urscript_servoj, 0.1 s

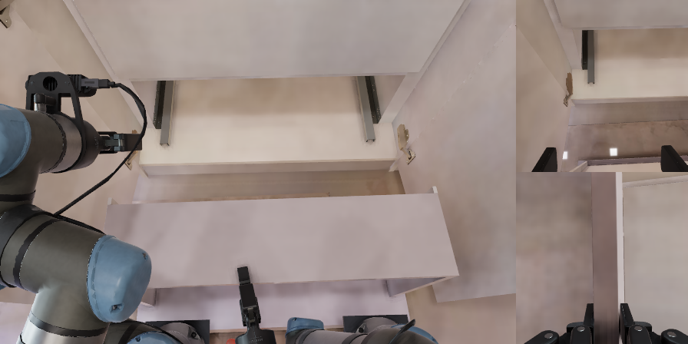R joints 173 -74 151 -220 -160 -53, 160 73 401, 97 17 -19, 19 -1 98, 23. L joints 71 -126 111 -101 -81 -17, 373 302 596, 47 -2 -88, -2 -100 1, 88. Camera 67 40 1170, 39 0 -92, -3 -100 -1
servoj([3.0166, -1.2845, 2.6344, -3.8473, -2.7964, -0.9246]) # right
rq_move(187) # right
servoj([1.2317, -2.1993, 1.9455, -1.7598, -1.4187, -0.2948]) # left
rq_move(0) # left

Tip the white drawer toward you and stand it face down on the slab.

servoj([3.0301, -1.2669, 2.6338, -3.8581, -2.8130, -0.9267]) # right
rq_move(86) # right
